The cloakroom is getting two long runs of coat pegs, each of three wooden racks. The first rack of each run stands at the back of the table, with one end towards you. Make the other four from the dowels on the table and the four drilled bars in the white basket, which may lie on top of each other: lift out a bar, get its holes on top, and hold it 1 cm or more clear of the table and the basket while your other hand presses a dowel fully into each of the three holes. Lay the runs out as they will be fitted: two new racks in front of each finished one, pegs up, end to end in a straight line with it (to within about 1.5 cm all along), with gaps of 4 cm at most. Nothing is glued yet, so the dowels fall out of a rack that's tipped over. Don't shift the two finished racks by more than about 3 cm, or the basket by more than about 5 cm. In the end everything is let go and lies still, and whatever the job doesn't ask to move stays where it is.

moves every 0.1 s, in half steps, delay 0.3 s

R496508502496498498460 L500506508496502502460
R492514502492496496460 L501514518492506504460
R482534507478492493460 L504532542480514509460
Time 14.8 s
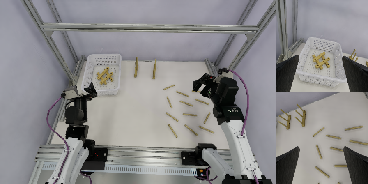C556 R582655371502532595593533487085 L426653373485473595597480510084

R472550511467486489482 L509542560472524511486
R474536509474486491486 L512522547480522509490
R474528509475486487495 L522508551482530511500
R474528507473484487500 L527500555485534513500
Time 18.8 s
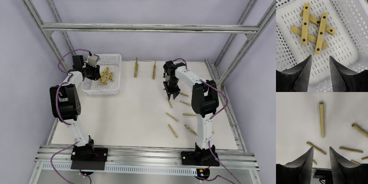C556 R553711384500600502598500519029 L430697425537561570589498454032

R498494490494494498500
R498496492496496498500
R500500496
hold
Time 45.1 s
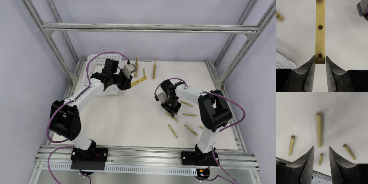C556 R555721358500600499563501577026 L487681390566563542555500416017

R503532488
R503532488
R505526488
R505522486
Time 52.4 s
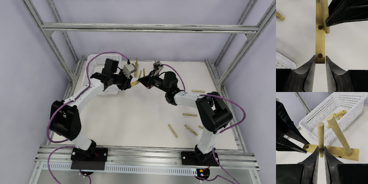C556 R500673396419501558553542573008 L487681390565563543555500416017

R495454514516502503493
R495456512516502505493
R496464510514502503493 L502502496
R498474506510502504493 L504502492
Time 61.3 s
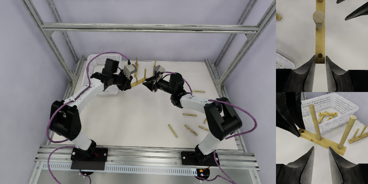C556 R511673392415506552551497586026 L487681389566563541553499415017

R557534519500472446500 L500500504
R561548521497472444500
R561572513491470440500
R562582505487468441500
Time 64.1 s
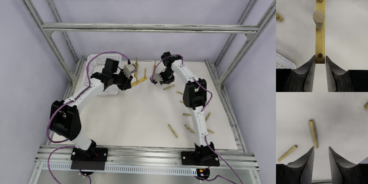C556 R551713419487599511463485592026 L487681390566563542554500416017

R513506477487490483500
R511504473487492487500
R509500474487492489500
R507500476490494490500
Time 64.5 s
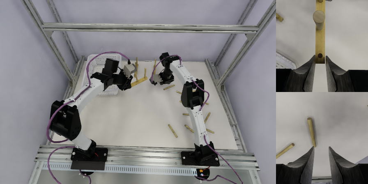C556 R551715420492599510460487591026 L487681390566563542554500416017

R507500476490494490500
R505502478490494492500
R505502480490496494500
R505502484492498496500
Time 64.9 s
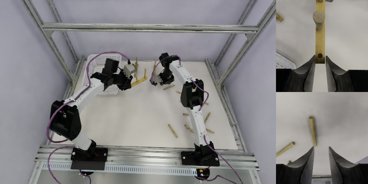C556 R552715419495599509458489590026 L487681390566563542554500416017

R505502488494500498500
R504502492
hold
hold
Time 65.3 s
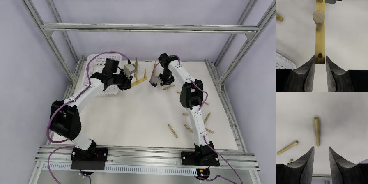C556 R552715417497600505456494590026 L487681390566563542554500416017

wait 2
R500514500
R500528500
R498540500
R498536502
R496526508506500504500
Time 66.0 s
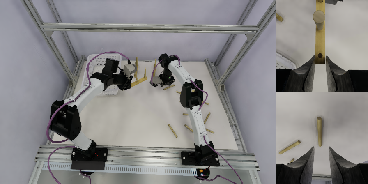C556 R553717416498600503456496590026 L487681390566563542554500416017

R494518510506500504500
R494510510508500504500
R495504512508502504500
R494508508506502504500
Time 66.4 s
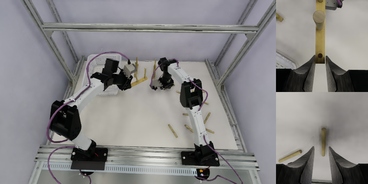C556 R553724415499600501456499590026 L487681390566563542554500416017

R494504508506502504500
R494504506506500502500
R496502504
R496498502
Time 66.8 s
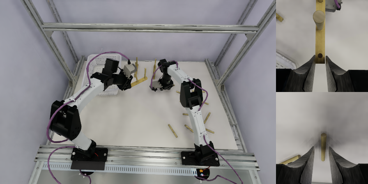C556 R553726415498600502456497590026 L487681390566563542554500416017

hold
hold
hold
hold
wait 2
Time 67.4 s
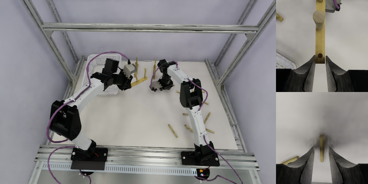C556 R553727416499600503456496590026 L487681390566563542554500416017

hold
hold
R498498498500502502474 L500500500502500498490
R498498500500502502474
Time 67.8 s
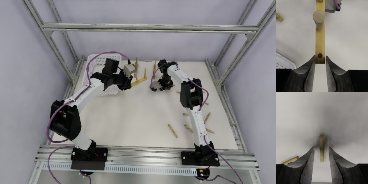C556 R553727416498600504456495590026 L487681390566563542554500416017

R496498502500502502484 L500500498504500496490
R496498504502500504493 L500496500506500492490
R496498504502500504493 L500490502508500492490
R496498504500500504493 L502482502510502490490
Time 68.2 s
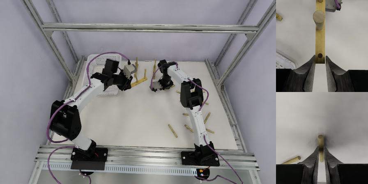C556 R553727415499600503456496590008 L487682389566563541554499416017

R496482504 L504472502510502490490
R496468504 L506468500510502490490
R494438502500502506493 L508466500508502490490
R496412500500506508493 L508466498508502492490
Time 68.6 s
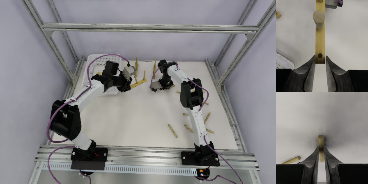C556 R553727415499600504456496590008 L486685390565563541554499416017

R502416494498506506493 L506470498506502492490
R497416482493514516493 L504480498504502494490
R495420468489520527493 L502492500
R490418462488528537493
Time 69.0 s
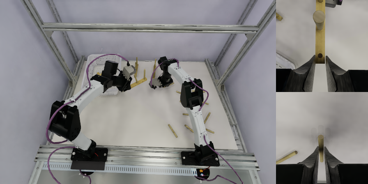C556 R550718418493599507457490590008 L487682390567560543554500416017

R488416463488532543493 L500504500
R486404467490534547493 L500506500
R483398469492534548493 L500506500
R478402467492534548493 L500506500
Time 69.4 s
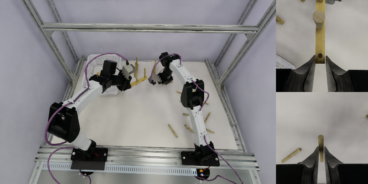C556 R546711414479598503465490593008 L487680389569558543553500415017

R476410463490534549493 L500504500
R474414465490534550493 L500506500
R473414473492534552493 L500504500
R471410479494534554493 L500504500
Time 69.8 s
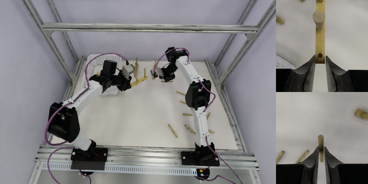C556 R544700410459591504482488598008 L487680389569558543553500415017

R469408483496534554493 L500504500
R467408483496532554493 L500504500
R463406486498532554493 L500504500
R461406484498532554493 L500504500
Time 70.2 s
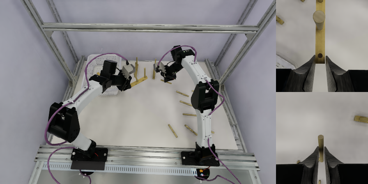C556 R541692406443582506498491600008 L487680389569558543553500415017

R459408482499534556493 L500504500
R455406480499534556493 L500504500
R451406480501534556493 L500504500
R441404479503534556493 L500504500
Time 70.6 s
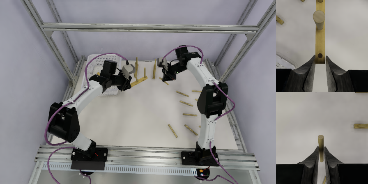C556 R536683401427568513514497599008 L487680389569558543553500415017

R435406477503532556493 L500504500
R425408469503530556493
R421408470505530556493
R439420485506524544493
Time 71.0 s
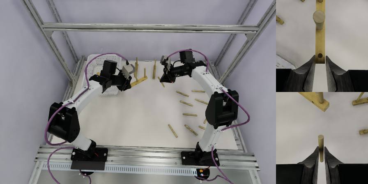C556 R530675393417549525533508594008 L487680389569558543553500415017

R443418489508528544493
R446418490508532544493
R458434492506530536493
R453426486506530538493
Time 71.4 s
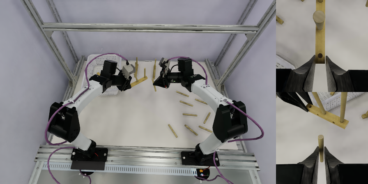C556 R519668385411532532538518591008 L487681390569559543553499415017

R451416490508534542493
R464430494506532538493
R450436506508526542493
R443436531510520548493
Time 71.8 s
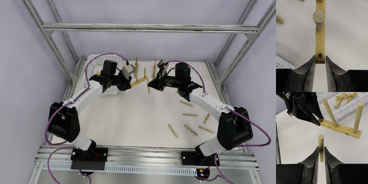C556 R510664379410520540544526586008 L487681390569559543553499415017

R456446538512518539493
R460468552509508532493
R473480559511504526493
R475480565513500523493
